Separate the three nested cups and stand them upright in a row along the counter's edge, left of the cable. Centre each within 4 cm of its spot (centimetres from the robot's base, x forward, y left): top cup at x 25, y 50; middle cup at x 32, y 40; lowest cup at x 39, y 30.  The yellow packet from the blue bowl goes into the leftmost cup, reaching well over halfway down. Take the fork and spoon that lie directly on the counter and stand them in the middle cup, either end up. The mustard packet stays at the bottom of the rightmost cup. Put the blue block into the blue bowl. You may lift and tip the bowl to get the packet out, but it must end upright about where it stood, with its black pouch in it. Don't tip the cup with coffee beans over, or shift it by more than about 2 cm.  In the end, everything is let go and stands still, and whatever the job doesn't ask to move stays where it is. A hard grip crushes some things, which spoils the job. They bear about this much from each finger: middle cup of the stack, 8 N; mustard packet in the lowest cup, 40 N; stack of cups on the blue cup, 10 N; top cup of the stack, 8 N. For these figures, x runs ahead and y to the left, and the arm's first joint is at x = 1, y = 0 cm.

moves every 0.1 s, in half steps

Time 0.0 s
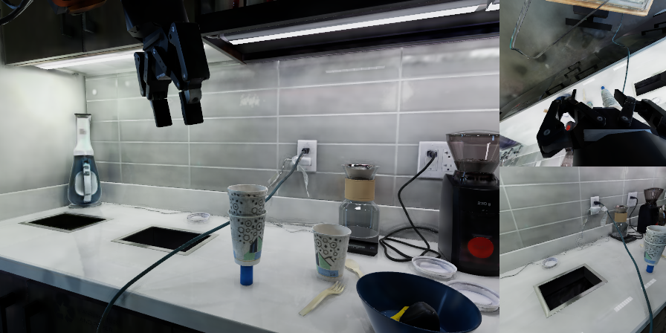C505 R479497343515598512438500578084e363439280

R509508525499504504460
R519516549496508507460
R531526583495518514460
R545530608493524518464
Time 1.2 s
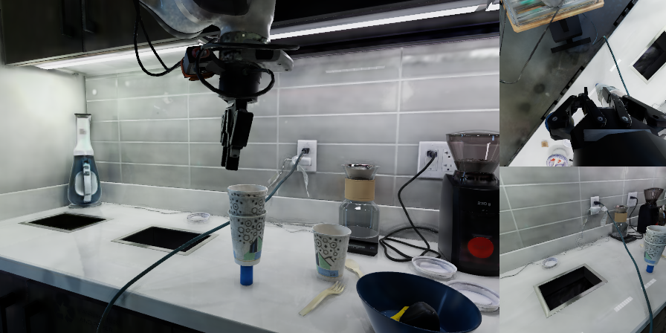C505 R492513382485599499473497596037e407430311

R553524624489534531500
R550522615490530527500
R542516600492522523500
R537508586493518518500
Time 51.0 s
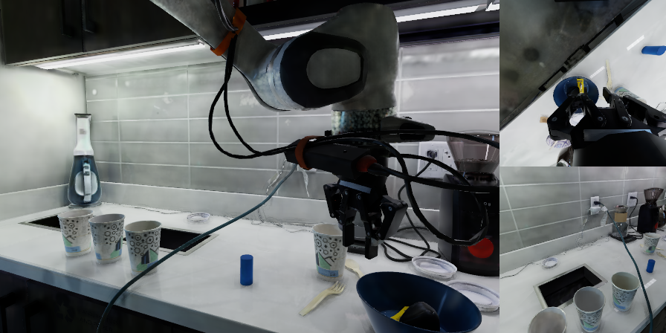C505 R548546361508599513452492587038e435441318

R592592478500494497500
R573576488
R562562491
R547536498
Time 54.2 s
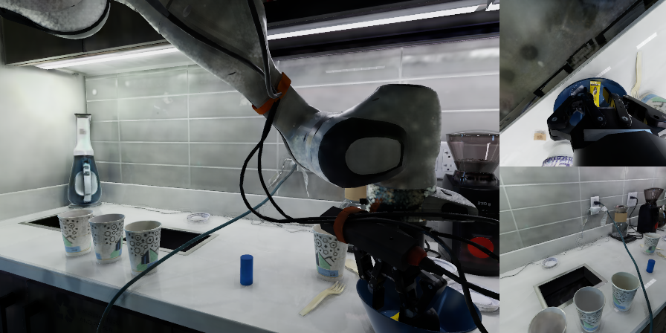C505 R558570359506599513450492586038e450454323

R503532503500502494500
R506526506501500493500
R509522506501500493500
R512518514503500494500
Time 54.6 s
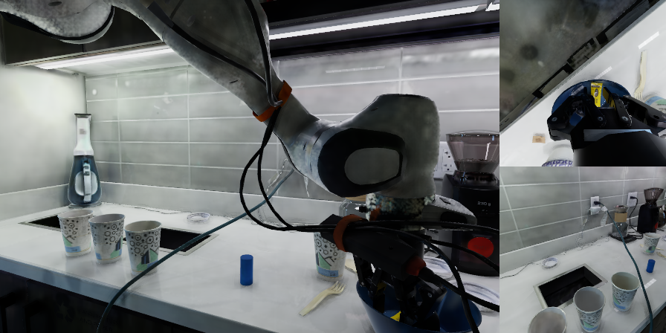C505 R559573359506599512450492587038e451455324

R513516521
R519512527
R526510531
R524510527
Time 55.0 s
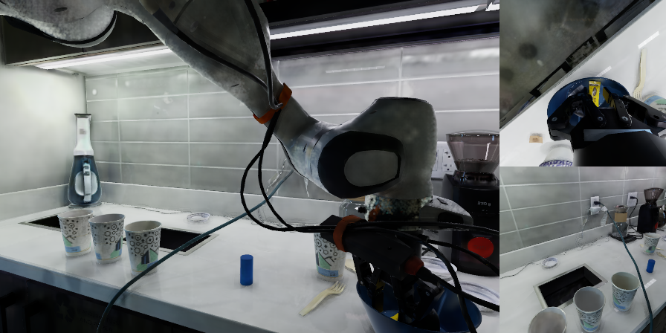C505 R560573361507599513450492586038e452456325

R520510520
R516510513
R511510508
R510508507
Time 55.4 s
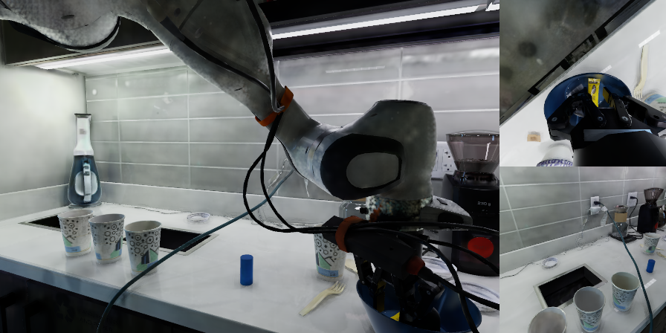C505 R561574363507599513449493586038e453457325

R509506506
R506504503
hold
hold
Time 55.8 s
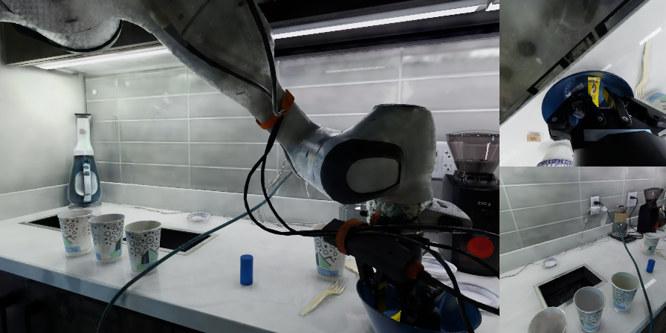C505 R562575363509599514450492586038e453458325

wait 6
R499500499
R499504496497500500500
R499508496
R499512496
R499516496
R500518497
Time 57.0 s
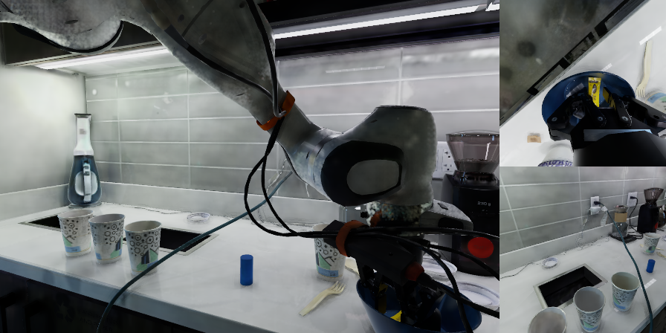C505 R562576363508599514451492587038e454459325

R500518497
R500518497
R500518497
R500518500
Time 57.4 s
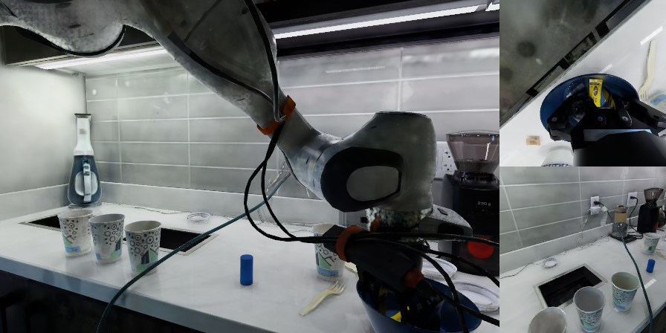C505 R562578363508599513451492587038e454459326

R500518500
R500518500
R499520499
R499524499
R499528499
R500500500
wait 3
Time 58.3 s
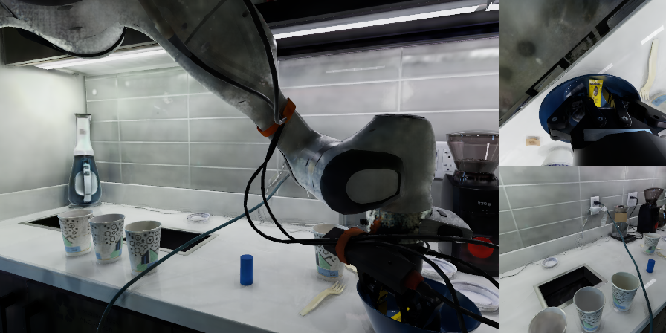C505 R562578363509599513451493587038e455460326

R500500500500500500462
R500500500500500500462
R500500500500500500465
R499502499500500500474
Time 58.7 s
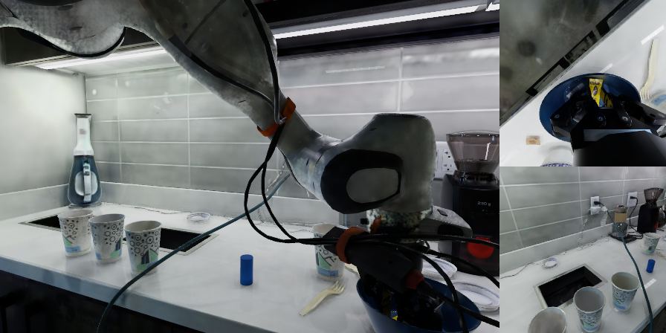C505 R562578363509599513451493587023e455460326

R499500499500500500477
R499498499500500500477
R499486499500500500478
R499474499
R499448499
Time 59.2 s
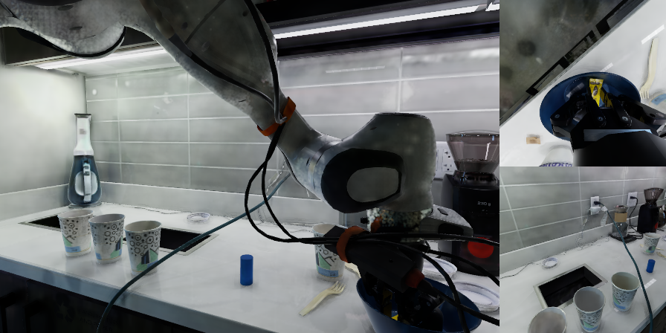C505 R563577364510599514451493587023e454459326

R496426499
R490398496
R486380495
R484382493
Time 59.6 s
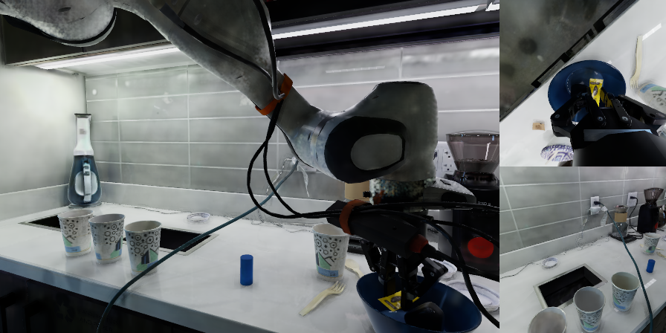C505 R564565365511598514450493587023e451455324

R484390490
R483428489
R484460487
R484486487
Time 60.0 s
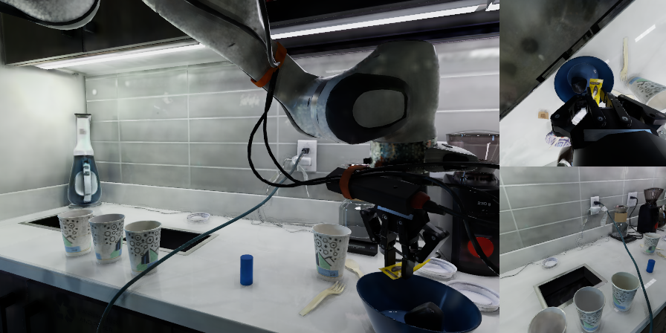C505 R564554365511598515450493587023e448452323

R486496489
R486496489
R487496490
R489496492
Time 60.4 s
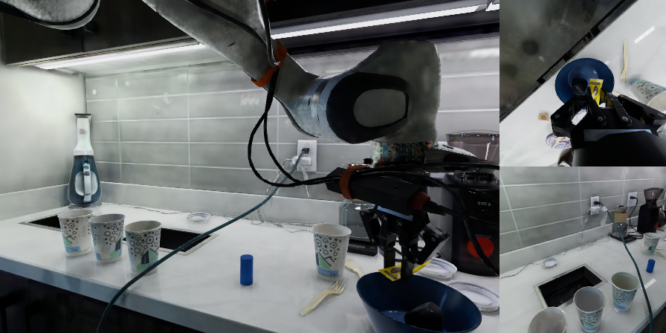C505 R563554364510599514451493587023e448451323

R491494494
R493494499
R494494500
R496496501
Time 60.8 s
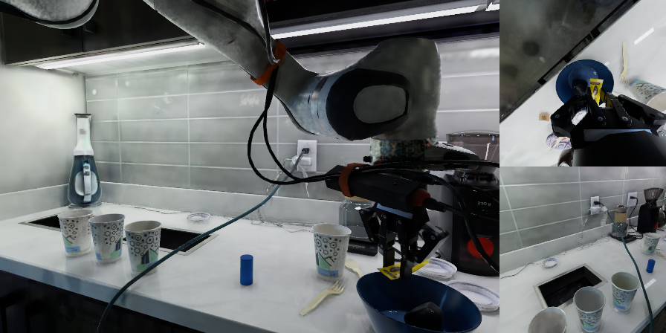C505 R562553363509599513451493587023e447451323

hold
hold
R499502499
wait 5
R485482507
R469464515
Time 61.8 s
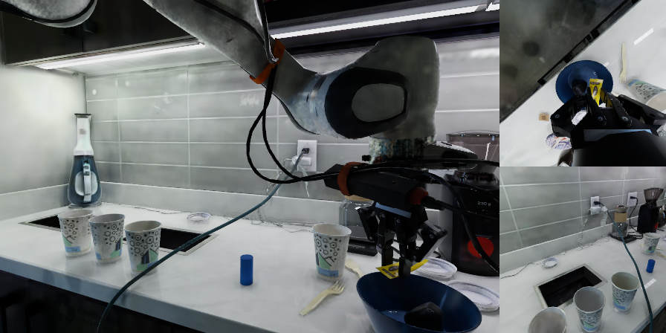C505 R562553364509599513450493587023e446450323

R445442525500502503490
R424426532500504506490
R397418540497508511490
R378416546497512517490
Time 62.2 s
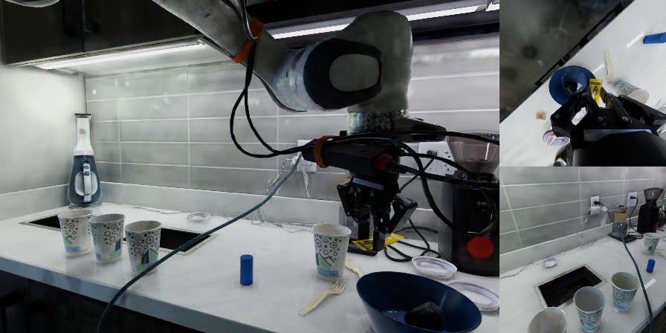C505 R551542369506599513452491588023e439444322

R355424554496518524490
R341434560496522527490
R331450565495526531490
R327462569493528535490
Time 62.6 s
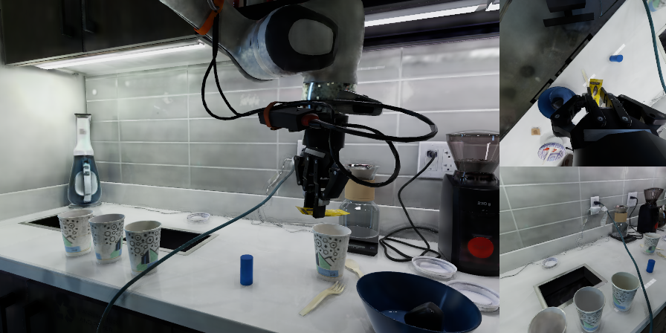C505 R527532379492599511464487592023e428438320

R328470570493530538490
R334472573495530540490
R340474573498532540490
R343474573498534540490
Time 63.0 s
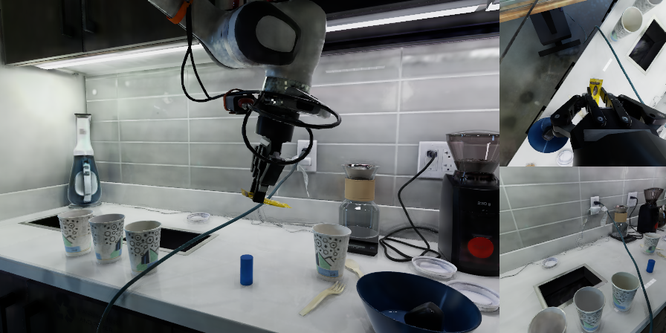C505 R501528389473596509481485597023e421435320

R345476573498534542490
R345478573498534542490
R347480574498534542490
R345482576496532541490
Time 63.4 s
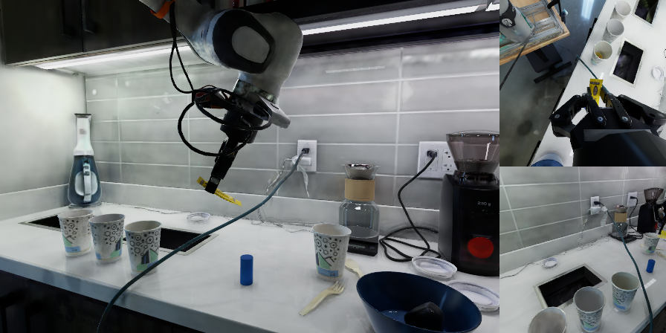C505 R477525400455588513500486599023e417434319

R341484577496532541490
R337484579496534541490
R331486579496534541490
R329488579496534541490
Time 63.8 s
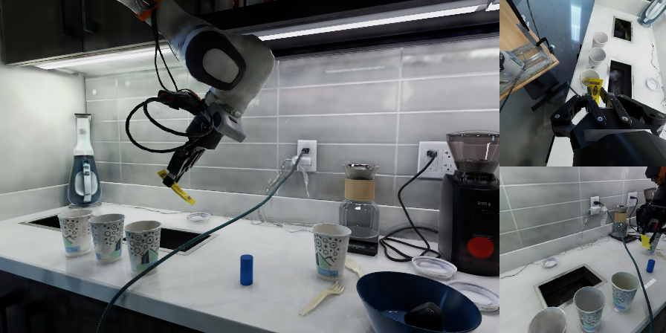C505 R452524411439577518517490598023e413432319

R330492577496532538490
R336494580496530533490
R353498577498528525490
R365498573497526520490
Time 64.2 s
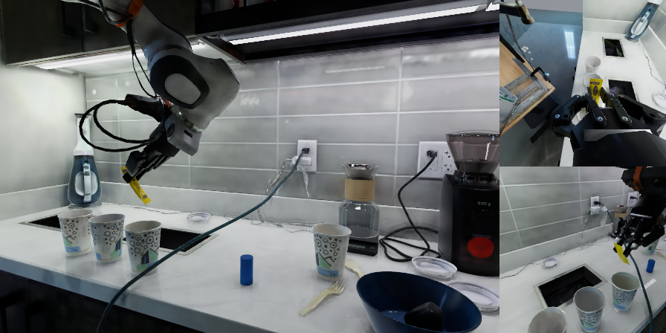C505 R425523422428565523529498596023e407431318

R385498564497520514490
R402498558499518510490
R424496552501514504490
R440496548501512501490
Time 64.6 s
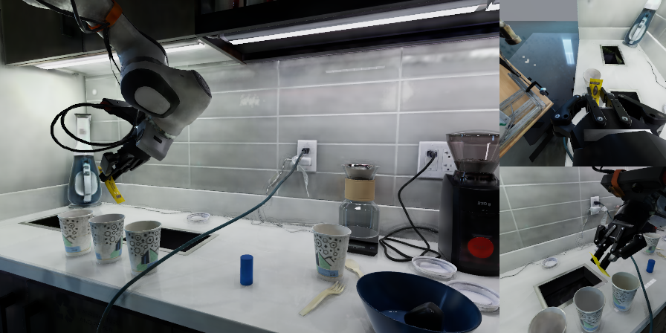C505 R409524428426562526533501594023e403431317

R468494536503510500490
R488492527503510500490
R502492521503510500490
R507492521503510500490
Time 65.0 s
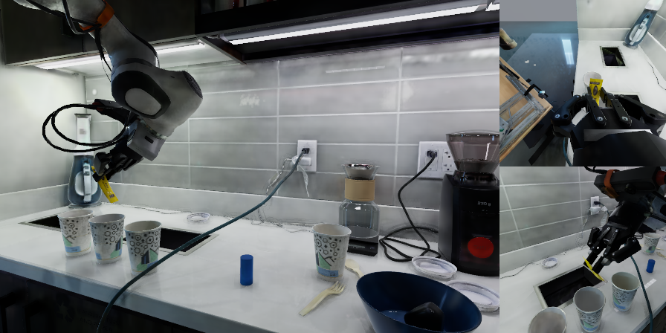C505 R405524430426562526534501594023e402430317

R507492521503508500490
R507492521503508500490
R506494517503506500490
R504496513
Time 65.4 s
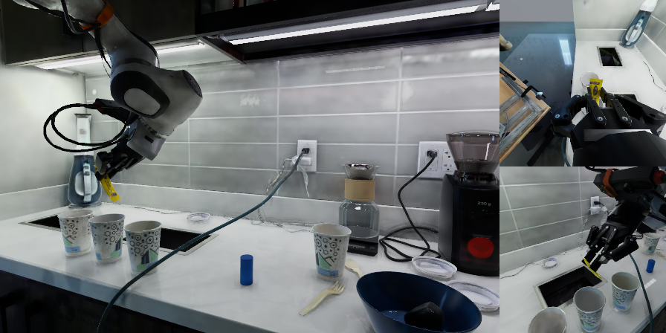C505 R405523431427562529537500593023e402430317

R503498508
R503498503
hold
hold
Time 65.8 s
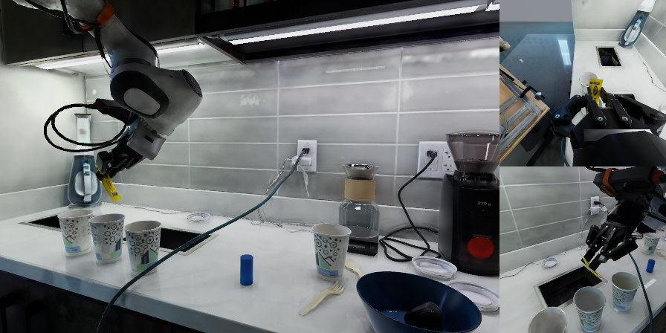C505 R406523432427562530537500593023e402430317

hold
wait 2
R480500509
R461500518
R435502529
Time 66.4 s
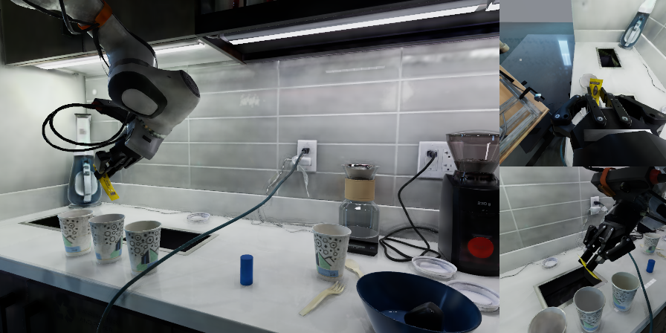C505 R403523433427561530537499593023e401430317

R417506534
R404510538
R397514537
R397518537
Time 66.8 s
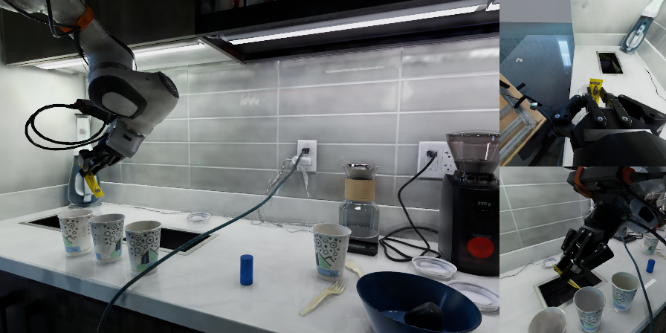C505 R388522440427561530537499593023e399430318

R397522537
R407540535
R417558534
R448580522
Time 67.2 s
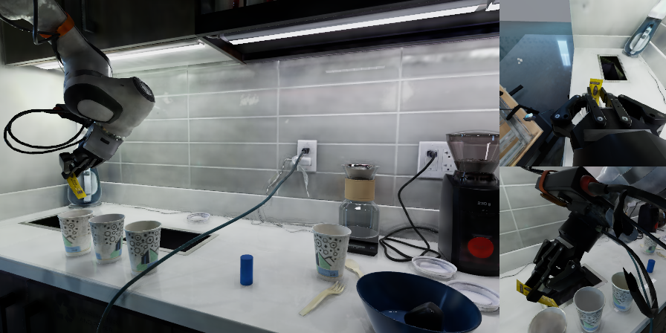C505 R374525445427562530537499593023e398431321

R478596512
R499596504
R507592501
R507580501
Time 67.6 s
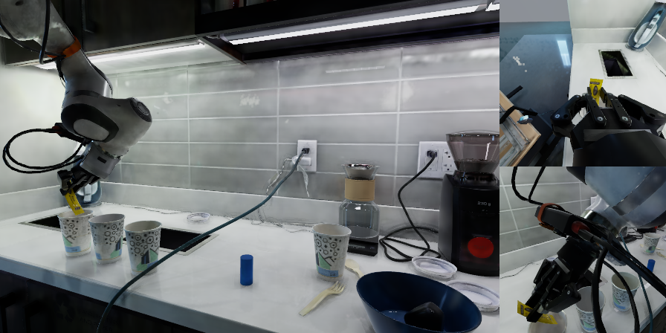C505 R373537445427562530538501592023e401433327

R506572500
R503562500
R504556499
R503550497
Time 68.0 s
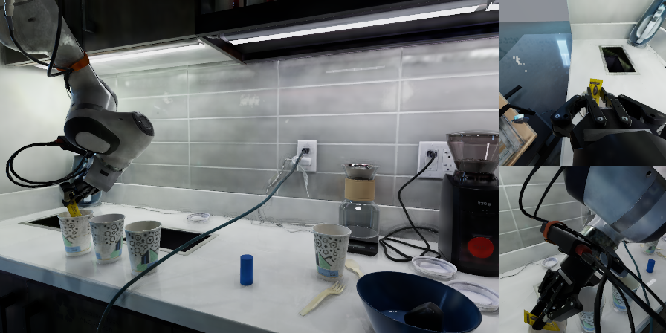C505 R373544446427562530538501592023e403434331

R503546497
R503544497
R501540499
R500538497
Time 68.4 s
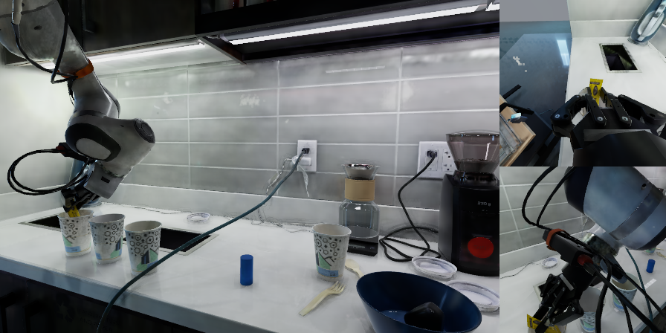C505 R374548446427561530538501592023e405435333

R500536497
R500530497
R500524497
R500520497501496499514
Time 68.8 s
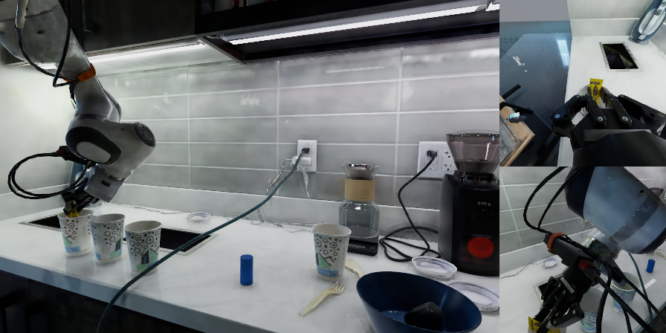C505 R374550445427561530538501592023e405436334

R500518497501496499510
R500516497501498499510
R500514500
R500508500
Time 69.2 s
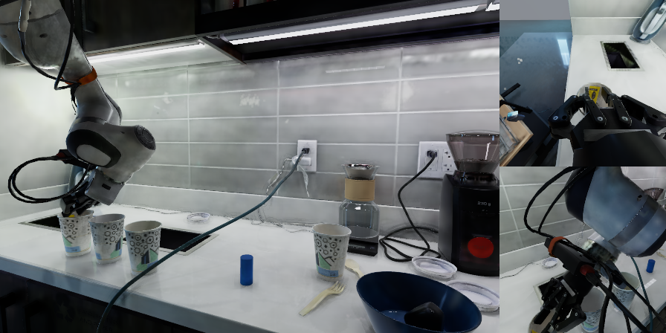C505 R374552445427562529537500593033e406436335

hold
hold
hold
hold
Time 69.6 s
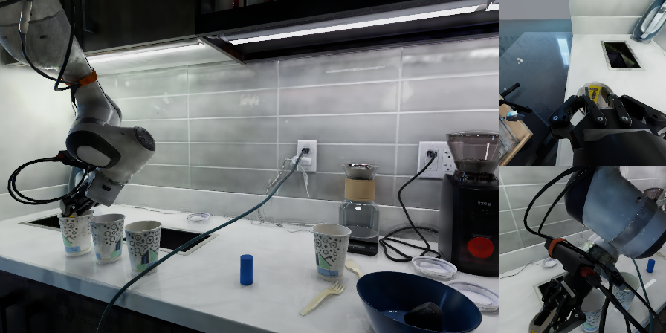C505 R374553445427562529537500593033e406436335

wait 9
R510474496
R520452491
R538422481499498499500
R551400471497496497500
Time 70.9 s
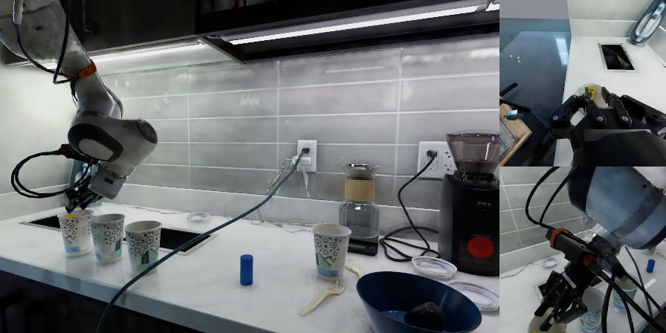C505 R377546446428562531538497593033e404435332

R588408452493490487500
R619424440493486479500
R649458430490482470522
R663486427488478463522
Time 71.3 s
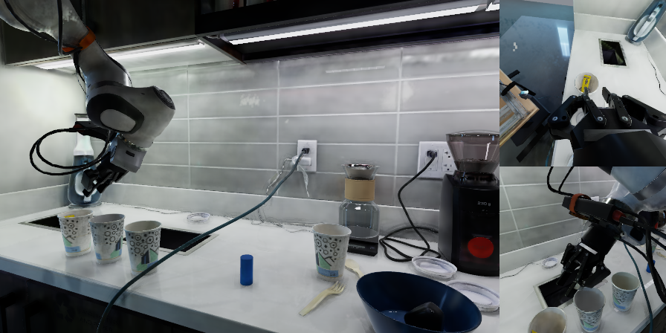C505 R396535440435571527531492595040e402432323

R662506428487476459519
R655514433487474459510
R646516436487474459500
R642516437488472458500
